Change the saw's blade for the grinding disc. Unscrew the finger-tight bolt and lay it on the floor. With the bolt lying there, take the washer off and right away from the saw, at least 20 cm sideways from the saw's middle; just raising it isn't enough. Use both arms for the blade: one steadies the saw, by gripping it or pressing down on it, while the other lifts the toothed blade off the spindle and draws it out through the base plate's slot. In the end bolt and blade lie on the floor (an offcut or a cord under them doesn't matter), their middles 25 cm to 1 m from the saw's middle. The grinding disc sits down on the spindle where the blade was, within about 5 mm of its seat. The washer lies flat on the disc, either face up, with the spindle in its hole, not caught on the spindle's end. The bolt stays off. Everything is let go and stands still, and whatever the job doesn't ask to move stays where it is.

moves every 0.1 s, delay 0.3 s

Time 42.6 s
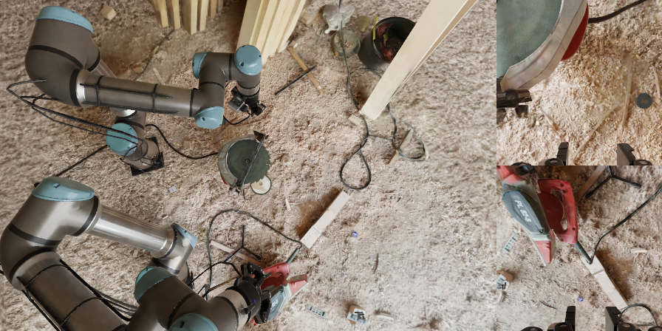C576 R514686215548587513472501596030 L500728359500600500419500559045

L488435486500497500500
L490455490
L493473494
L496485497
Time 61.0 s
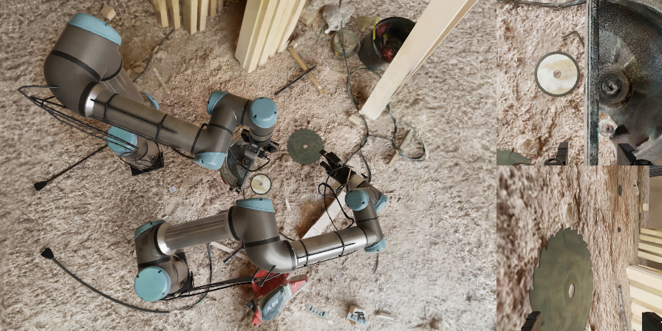C576 R579778329444542572474409533088 L510736324500600500409500542046

L501489508500501500500
L501464529500505500500
L497430556500511500500
L489401579500515500500
L489414569500513500500
L480410572500514500500
L479426559500511500500
L482446543500508500500
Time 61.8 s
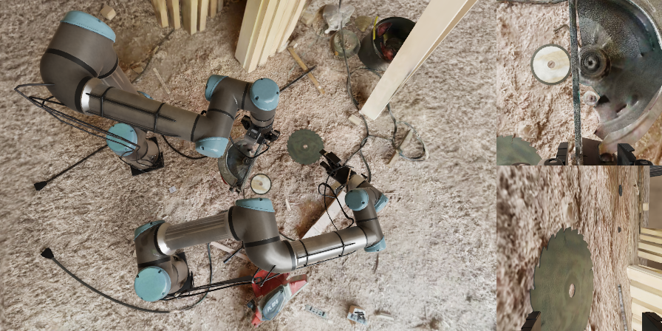C576 R579778329444542572474409533088 L510723334500600500412500548046

L487464528500505500500
L492480515
L496489508
L498494504
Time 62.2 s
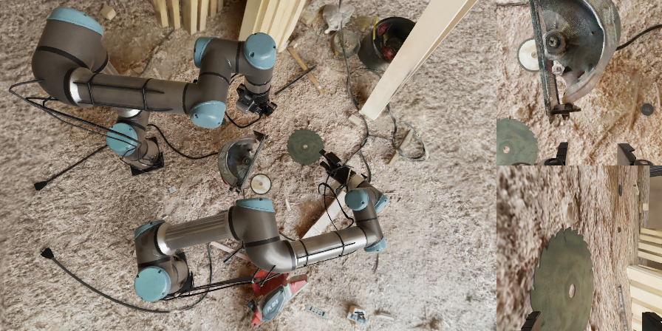C576 R579778329444542572474409533088 L505705349499600500417500556046

L499497502
L500498501
hold
hold
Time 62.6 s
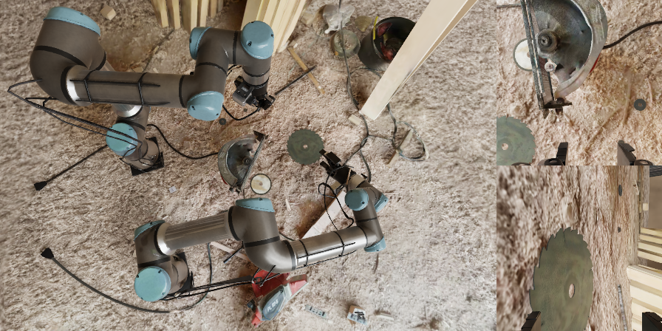C576 R579778329444542572474409533088 L504702351499600500418500558046

L500505501
L501518504
L501538510500502500500
L499563517
L494586525500504500500
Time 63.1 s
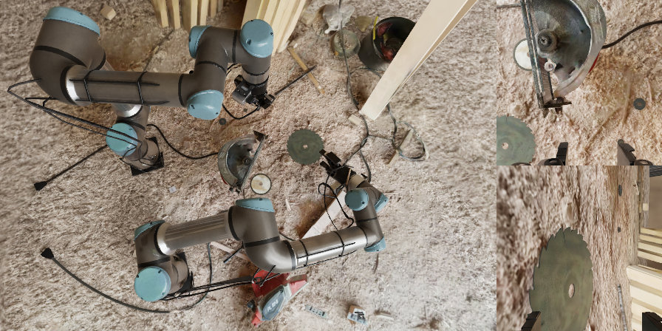C576 R579778329444542572474409533088 L504701352499600500418500558046

L486607531500504500500
L474622536500505500500
L476598529500504500500
L465604530500504500500
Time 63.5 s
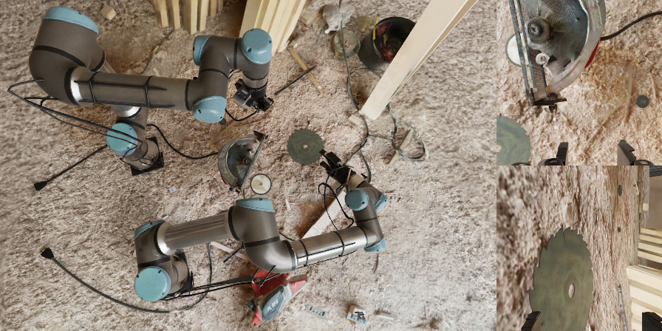C576 R579778329444542572474409533088 L504714355500600500419500559046

L454607531500504500500
L441614532500505500500
L449590525500504500500
L441588524500504500500
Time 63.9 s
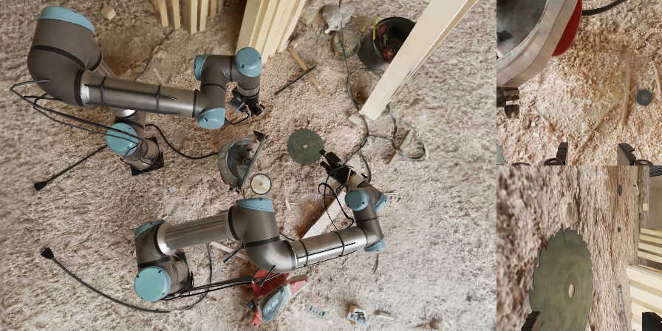C576 R579778329444542572474409533088 L498740363500600500422500562046

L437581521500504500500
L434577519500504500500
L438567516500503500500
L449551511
